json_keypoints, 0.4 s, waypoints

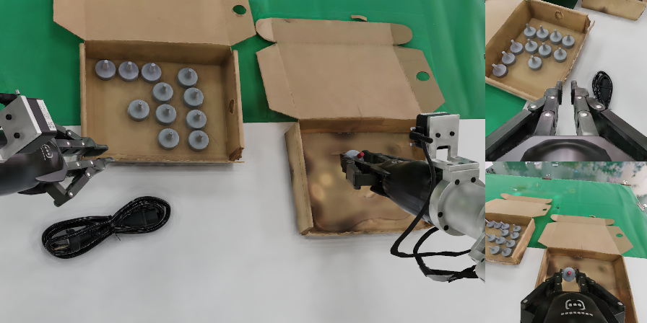R 378 -212 81, 50 4 -87, 8 -100 0, 31. L 385 179 112, 26 -65 -71, -93 -36 0, 12. Camera 141 210 865, 28 -28 -92, -11 -96 26
{"right": {"points": [318.1, -217.2, 184.9, 375.8, -186.4, 81.0, 380.0, -237.6, 80.9]}, "left": {"points": [354.4, 257.7, 197.3, 370.1, 173.3, 111.9, 400.1, 185.0, 112.0]}}

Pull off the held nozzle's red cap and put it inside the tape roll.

{"right": {"points": [315.9, -141.9, 186.6, 361.8, -101.9, 82.7, 372.2, -118.9, 82.7]}, "left": {"points": [363.7, 207.1, 201.9, 358.6, 121.0, 117.1, 389.4, 124.8, 117.1]}}
